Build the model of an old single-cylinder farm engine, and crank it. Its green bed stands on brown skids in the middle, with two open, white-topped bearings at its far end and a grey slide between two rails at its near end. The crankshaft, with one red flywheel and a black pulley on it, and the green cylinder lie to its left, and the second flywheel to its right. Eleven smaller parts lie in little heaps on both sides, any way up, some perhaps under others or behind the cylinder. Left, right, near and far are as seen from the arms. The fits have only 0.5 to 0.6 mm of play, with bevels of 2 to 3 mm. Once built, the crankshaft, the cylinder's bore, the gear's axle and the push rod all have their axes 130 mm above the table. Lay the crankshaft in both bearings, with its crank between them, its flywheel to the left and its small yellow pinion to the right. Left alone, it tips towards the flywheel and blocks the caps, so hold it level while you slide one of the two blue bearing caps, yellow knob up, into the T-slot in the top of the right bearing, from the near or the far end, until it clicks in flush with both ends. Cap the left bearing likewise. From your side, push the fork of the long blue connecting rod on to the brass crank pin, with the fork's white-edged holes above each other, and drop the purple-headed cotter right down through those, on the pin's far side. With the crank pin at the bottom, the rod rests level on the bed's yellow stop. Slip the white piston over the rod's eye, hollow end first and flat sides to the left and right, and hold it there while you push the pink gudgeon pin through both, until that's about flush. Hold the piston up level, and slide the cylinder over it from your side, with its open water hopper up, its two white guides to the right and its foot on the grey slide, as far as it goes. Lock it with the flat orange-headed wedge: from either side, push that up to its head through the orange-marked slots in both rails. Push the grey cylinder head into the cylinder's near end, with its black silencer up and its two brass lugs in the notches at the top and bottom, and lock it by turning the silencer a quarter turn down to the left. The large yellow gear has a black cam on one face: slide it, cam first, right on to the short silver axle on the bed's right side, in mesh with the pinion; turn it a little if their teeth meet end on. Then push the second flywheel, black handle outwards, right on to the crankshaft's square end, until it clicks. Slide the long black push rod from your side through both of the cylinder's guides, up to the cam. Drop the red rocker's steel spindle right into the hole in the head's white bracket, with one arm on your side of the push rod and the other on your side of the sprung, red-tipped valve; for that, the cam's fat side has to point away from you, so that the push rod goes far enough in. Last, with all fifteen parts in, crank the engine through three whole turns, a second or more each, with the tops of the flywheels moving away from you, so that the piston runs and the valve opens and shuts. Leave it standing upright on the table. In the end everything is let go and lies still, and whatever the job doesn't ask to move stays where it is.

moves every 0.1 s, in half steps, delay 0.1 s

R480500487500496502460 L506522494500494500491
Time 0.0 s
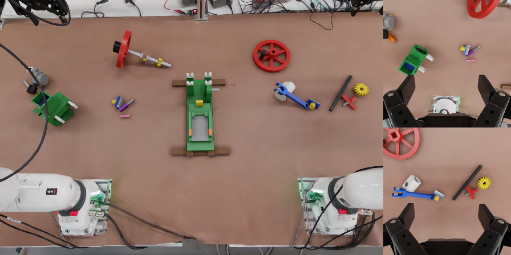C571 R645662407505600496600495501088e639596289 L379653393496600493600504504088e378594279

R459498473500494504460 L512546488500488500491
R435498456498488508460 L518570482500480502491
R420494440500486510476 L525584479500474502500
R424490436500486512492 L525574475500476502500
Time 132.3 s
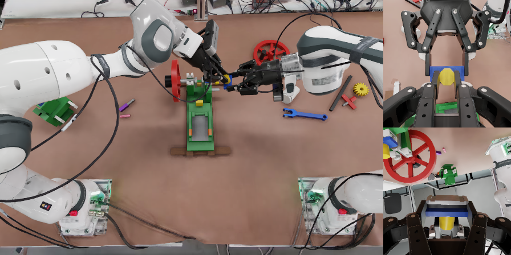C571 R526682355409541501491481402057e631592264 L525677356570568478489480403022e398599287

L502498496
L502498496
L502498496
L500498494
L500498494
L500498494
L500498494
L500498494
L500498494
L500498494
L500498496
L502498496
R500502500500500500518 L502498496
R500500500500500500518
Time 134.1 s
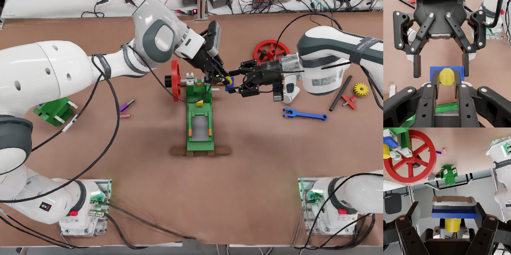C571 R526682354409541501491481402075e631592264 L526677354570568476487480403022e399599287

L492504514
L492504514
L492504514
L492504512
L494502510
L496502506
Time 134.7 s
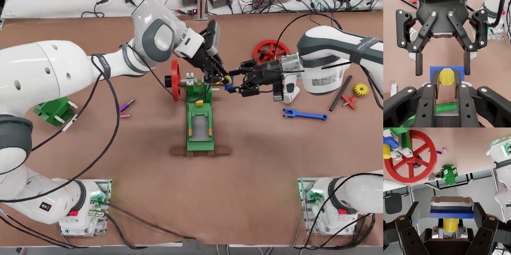C571 R526682355409541501491481402075e631592264 L526677355570568477488479403022e399599287

L496502504
L496502504
L496504504
L496504502
L498504500
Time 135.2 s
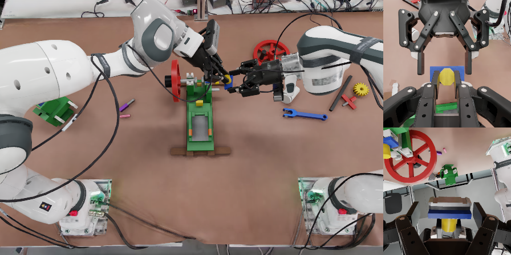C571 R526682355409541501491481402075e631592264 L525677356570568478489480403022e398599288

L498504500
L498504500
L498504500
L498504498
L498504498
L498504498
L498504498
R508496498 L488502500
R518492498 L478500501
R534484499 L462502499
R548478497 L450504497502500504490
R568478494500500496500 L436516484504500510490
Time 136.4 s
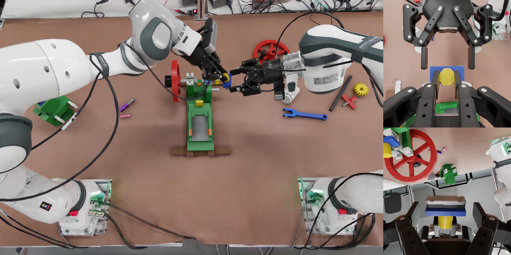C571 R528680356409540500492481402075e631592263 L523678358570568479490479403022e398599287

R584482488500502492500 L425524472506500514490
R596502483498502488500 L415536462509500520490
R601518479498502484500 L409546460513498526490
R595528477496502484500 L413546462513496528490
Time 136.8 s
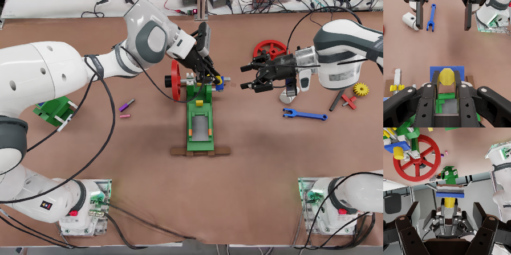C571 R540680357410544500492484402075e633592259 L516683356565573480492480402022e396598285

R593536478496502482500 L415548468515496528490
R593542480497502478500 L419550472515496528490
R595544483497502476500 L421554474515496528490
R573532482497502480500 L439540476513496522490
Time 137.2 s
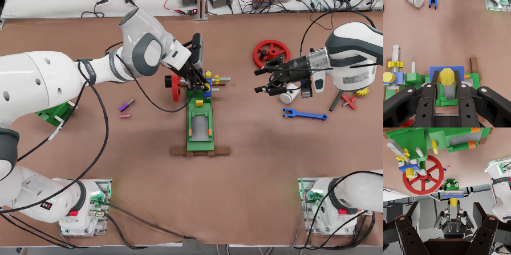C571 R553687356416554500490485402075e634593255 L506692354555582486497485401022e394596280

R570532484499502478466 L444540483513496522490
R575536482499502476466 L448544489513498522490
R584544484499502472467 L446550493515498524490
R570534488499504476483 L456538491512498518490
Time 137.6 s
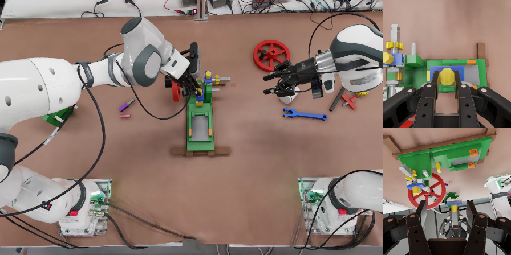C571 R565693355423564499490486401041e634593253 L499701354546589492500491400022e394596279

R570538490501506474500 L462538493512498516490
R574542492501504472500 L466540497512500516490
R582550492501504468500 L466546501512500518490
R564538492501504476500 L474536499510500514490
